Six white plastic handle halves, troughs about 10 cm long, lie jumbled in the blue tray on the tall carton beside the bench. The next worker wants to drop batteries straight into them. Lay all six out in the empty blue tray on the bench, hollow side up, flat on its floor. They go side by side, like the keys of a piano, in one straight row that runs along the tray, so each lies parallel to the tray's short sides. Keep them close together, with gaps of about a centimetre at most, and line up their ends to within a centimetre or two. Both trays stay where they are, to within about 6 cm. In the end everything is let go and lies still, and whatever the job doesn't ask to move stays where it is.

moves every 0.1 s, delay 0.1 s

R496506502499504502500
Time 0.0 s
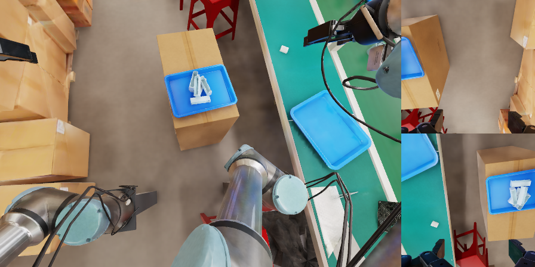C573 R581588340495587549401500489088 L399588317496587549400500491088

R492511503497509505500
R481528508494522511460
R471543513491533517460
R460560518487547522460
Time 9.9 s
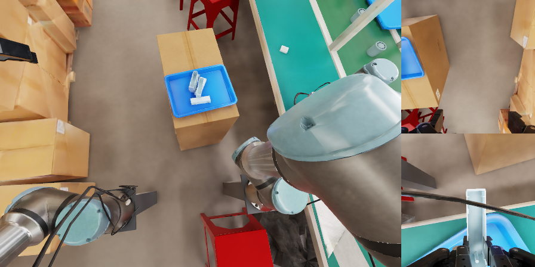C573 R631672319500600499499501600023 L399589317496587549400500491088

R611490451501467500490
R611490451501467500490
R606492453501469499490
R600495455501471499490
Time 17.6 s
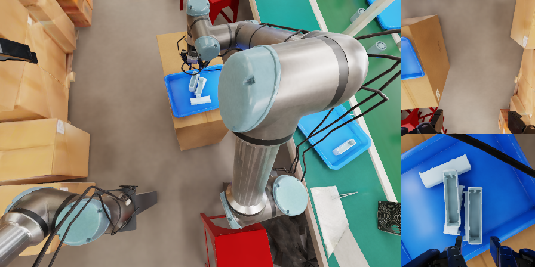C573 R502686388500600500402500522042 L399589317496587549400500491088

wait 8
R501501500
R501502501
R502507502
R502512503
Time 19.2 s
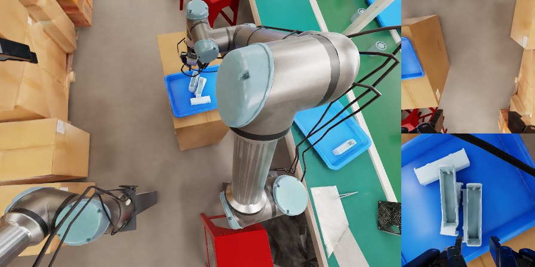C573 R502692389500600500402500522042 L399589317496587549400500491088

R502529500
R501521500
R501514500
R501508500
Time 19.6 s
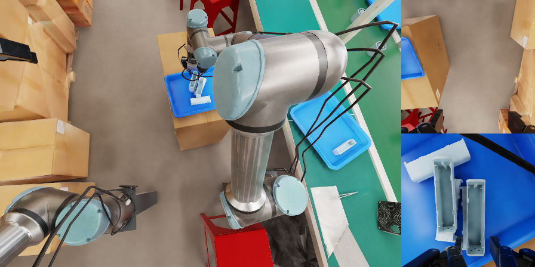C573 R502698389500600500402500522042 L399589317496587549400500491088

R501505500501500500460
R501503500501500500460
R501502500501500500460
hold
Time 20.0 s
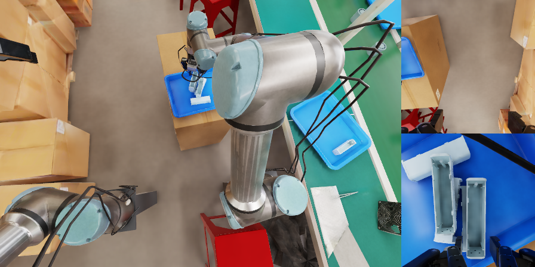C573 R502699389500600501402500522025 L399589317496587549400500491088

R501501500500500500473
R501500499500500500477
R501497499500500500477
R501494500500500500477
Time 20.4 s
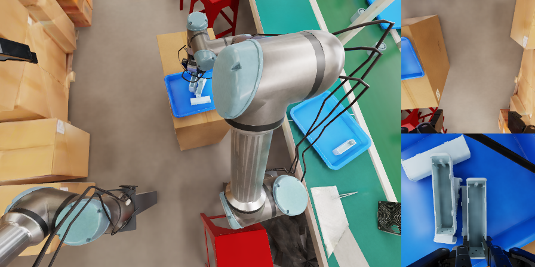C573 R502699389500600501402500522023 L399589317496587549400500491088

R501484500
R500475500
R500466501
R500461502
R500465502
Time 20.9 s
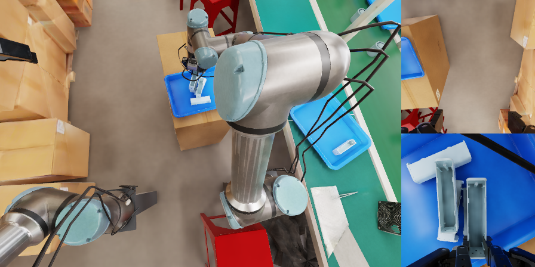C573 R502694389500600501402500522023 L399589317496587549400500491088

R500470501
R500479501
R499486501
R499491501
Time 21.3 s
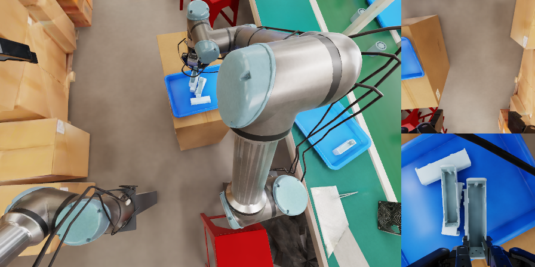C573 R502688389500600501402500522023 L399589317496587549400500491088

R499494502
R499495502
R499496502
R499496501
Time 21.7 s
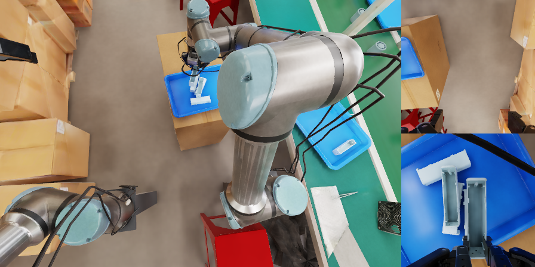C573 R502687389500600501402500522023 L399589317496587549400500491088

R500497501
hold
hold
hold
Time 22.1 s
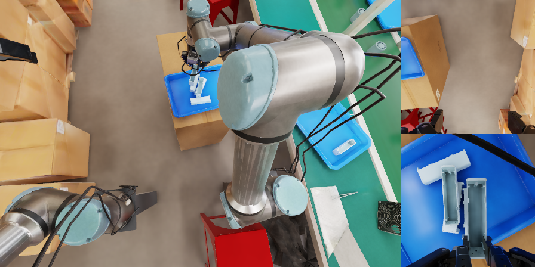C573 R502687389500600501402500522023 L399589317496587549400500491088

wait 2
R506500497499501500490
R513500493499502500490
R532498484499505500490
R550496476500507500490
R571493467500510500490
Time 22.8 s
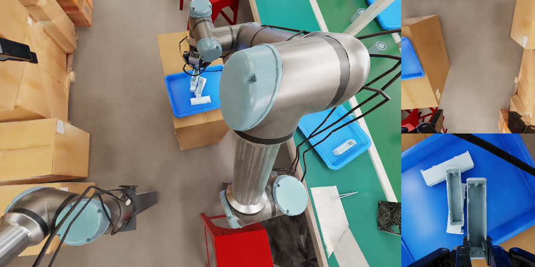C573 R509686386500600501403500525023 L399589317496587549400500491088

R586491459500512500490
R597490454500513500490
R603489451500514500490
R606489449500514500490
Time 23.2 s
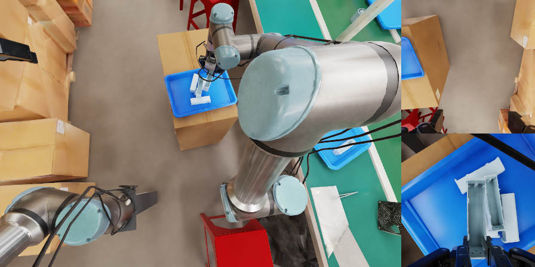C573 R528684378500600501406500533023 L399589317496587549400500491088

R607489448500515500490
R607489447500515500490
R607490447500515500490
R607490447500515500490
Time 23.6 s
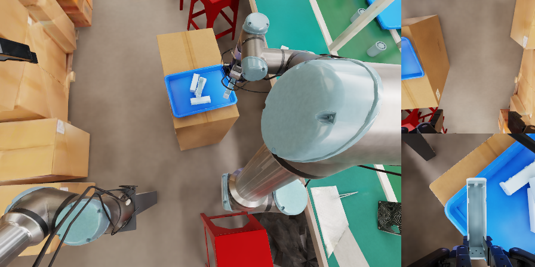C573 R554681366500600501411500545023 L399589317496587549400500491088

R607490447500515500490
R607489447500515500490
R607489447500515500490
R607489447499514500490
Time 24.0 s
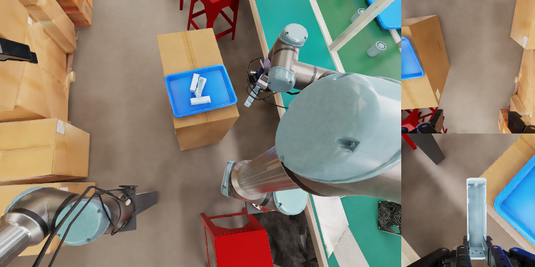C573 R580678354500600501417500556023 L399589317496587549400500491088

R607489447499514500490
R607489447499514501490
R607489447500515501490
R607489447500515501490
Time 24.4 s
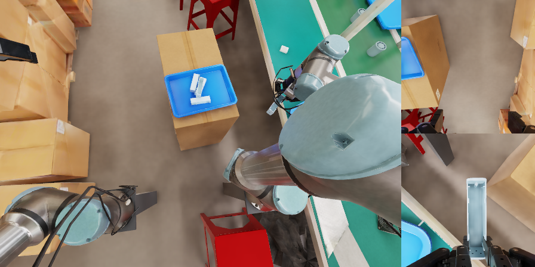C573 R609675340500600500425500566023 L399589317496587549400500491088

R607489447500515500490
R607489447500515500490
R607489447500515500490
R608488447500515500490
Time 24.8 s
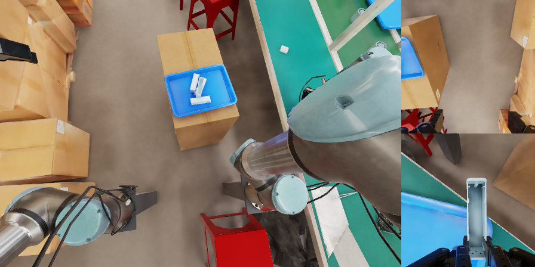C573 R635672328500600501434500575023 L399589317496587549400500491088

R608489447500515500490
R606490448500514500490
R603491449500514500490
R589498456500512501490
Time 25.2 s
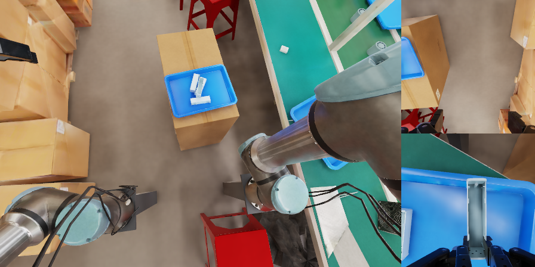C573 R658669318501600501442500582023 L399589317496587549400500491088

R576504463500510501490
R553513474500507501490
R535521483500505500490
R520523490
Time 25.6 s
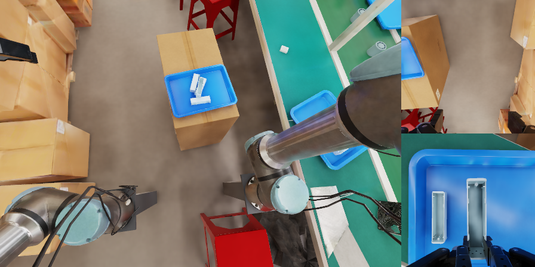C573 R675670309500600500449500586023 L399589317496587549400500491088

R511522495
R505517497
R501513498
R500508499
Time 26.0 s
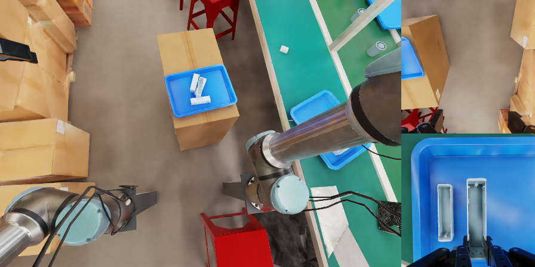C573 R677675308501600501450500587023 L399589317496587549400500491088

R499505499
R499504499
R499503499
R500502500
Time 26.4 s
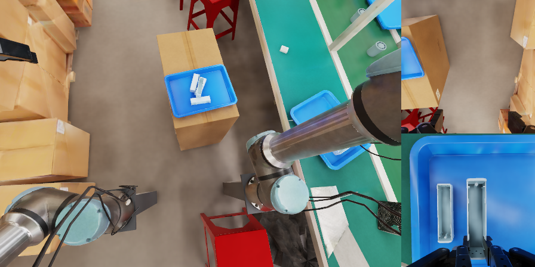C573 R677676308501600500450500587023 L399589317496587549400500491088

R500502500
hold
hold
hold
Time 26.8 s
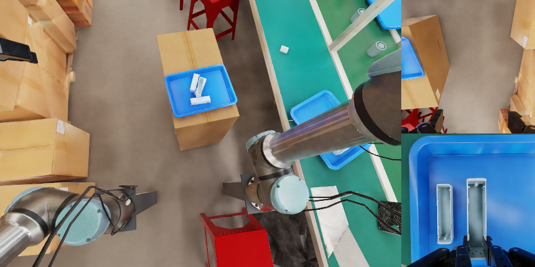C573 R677676308501600500450500587023 L399589317496587549400500491088

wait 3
R500500500
R500504499
R501508499
R502518497
R503527494
R503532493
R503533493
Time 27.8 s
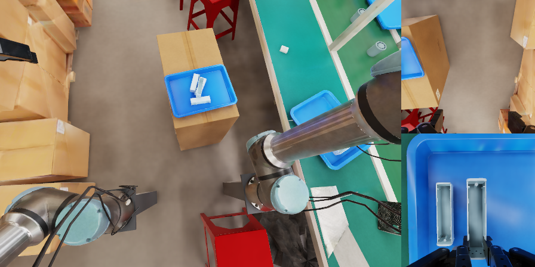C573 R678681307501600500450500587023 L399589317496587549400500491088

R503528494
R502521495
R501514497
R500509498
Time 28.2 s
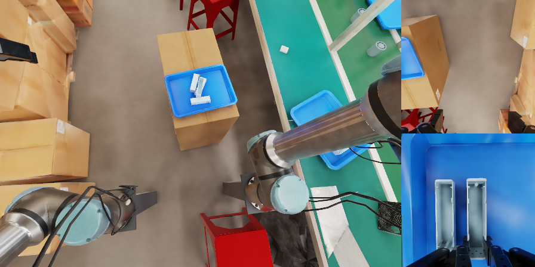C573 R679687306501600500450500587023 L399589317496587549400500491088

R500505499500500501514
R500503499500500501509
R500502499500500501509
R500501500500500500509
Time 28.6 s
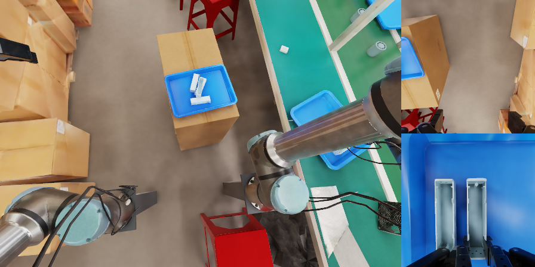C573 R679688306500600500450500587027 L399589317496587549400500491088

R500497500
R500494500
R500484500
R500475500
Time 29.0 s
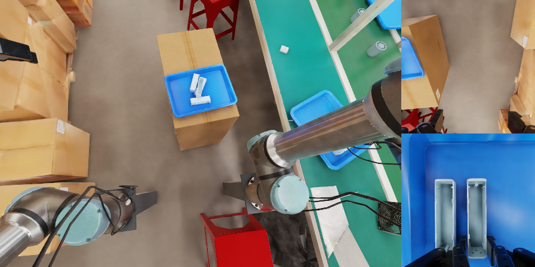C573 R679688305500600500450500587031 L399589317496587549400500491088

R494468503500499500500
R487464506500498500500
R467468514500495500510
R449474522500492500510
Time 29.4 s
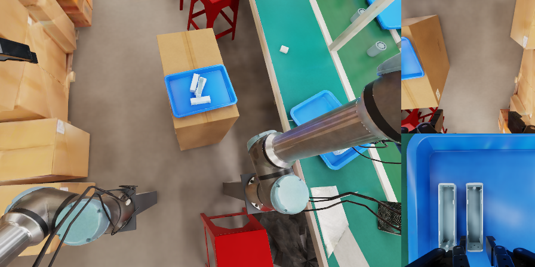C573 R676679307500600500449500586031 L399589317496587549400500491088

R427483530500489500510
R410491536500486500510
R399496540500485500500
R392499542500484500500
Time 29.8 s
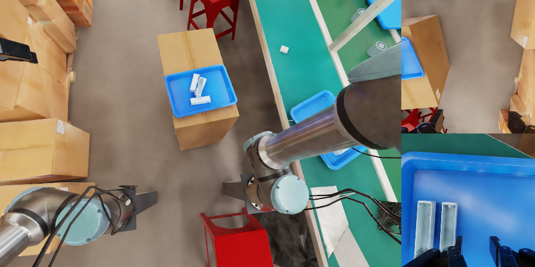C573 R659676314500600500442500581042 L399589317496587549400500491088

R389501543500483500500
R388502543500483500500
R387502543500483500500
R387502543500483500500
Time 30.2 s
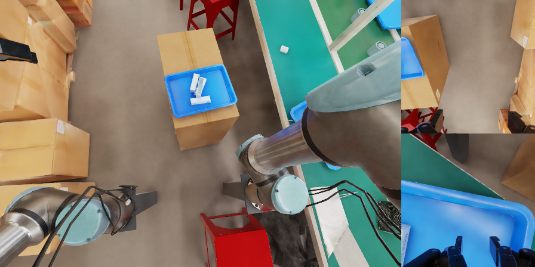C573 R633677324500600500431500572042 L399589317496587549400500491088

R387502543501483500500
R387502543501483500500
R387502543501483500500
R386502543500483500500
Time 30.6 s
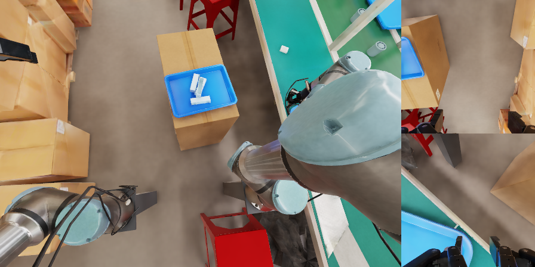C573 R606677335500600500421499562042 L399589317496587549400500491088

R386502543500483500500
R387502544500483500500
R387502544500483500500
R386502544501483500500
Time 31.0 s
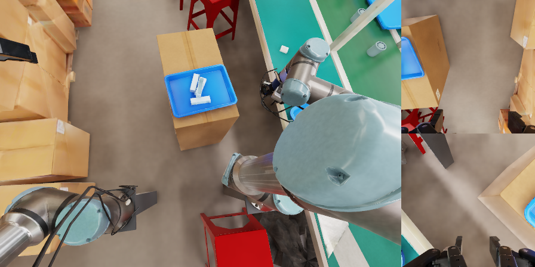C573 R579678346499600500413499550042 L399589317496587549400500491088

R386502544501483500500
R386502544501483500500
R386502544501483500500
R385502544501483500500
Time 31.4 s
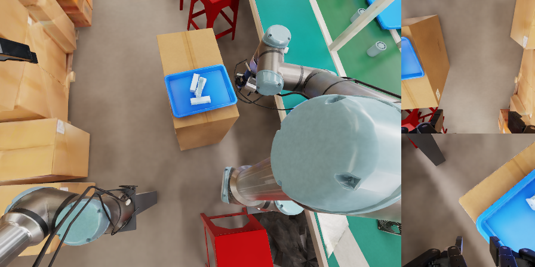C573 R549678358499600501407499536042 L399589317496587549400500491088

R386503543500483500500
R387503543500483500500
R399505538500485500500
R411508533500487500500
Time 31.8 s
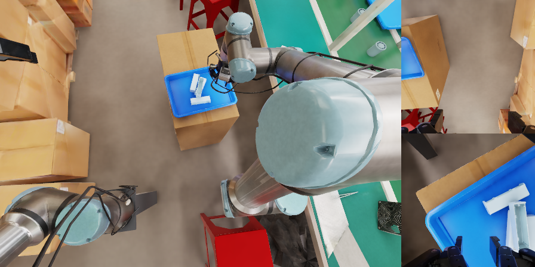C573 R523679369499600501403499523042 L399589317496587549400500491088

R434512524500490500500
R454516516500493500500
R472517509500496500500
R484517505
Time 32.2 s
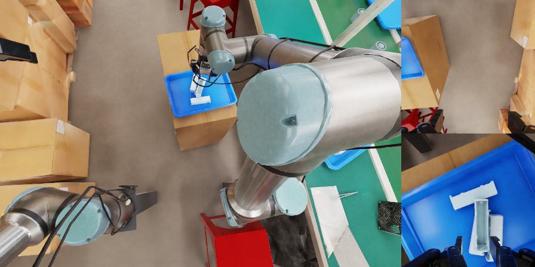C573 R511683373499600500401499516042 L399589317496587549400500491088

R491513503
R495509501
R497506501
R498503500
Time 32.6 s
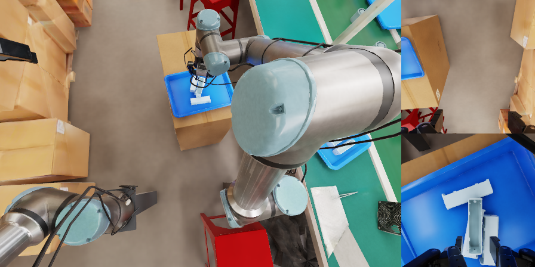C573 R509685374499600500401499516042 L399589317496587549400500491088

R498502500
hold
hold
hold
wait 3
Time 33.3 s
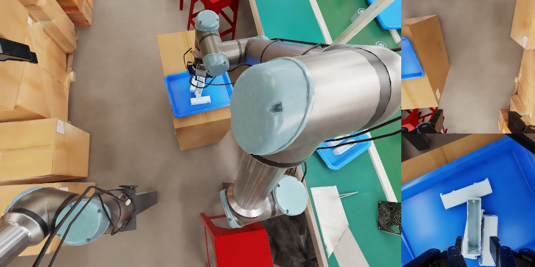C573 R509686374499600501401499515042 L399589317496587549400500491088

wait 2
R501501500
hold
R501507500
R501512500
R501523500
R501532501
R501536501
R501537501
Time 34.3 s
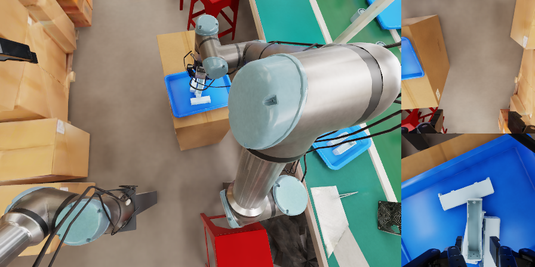C573 R509692374499600501401499515042 L399589317496587549400500491088

R501529501
R501522500
R501513500
R501508500
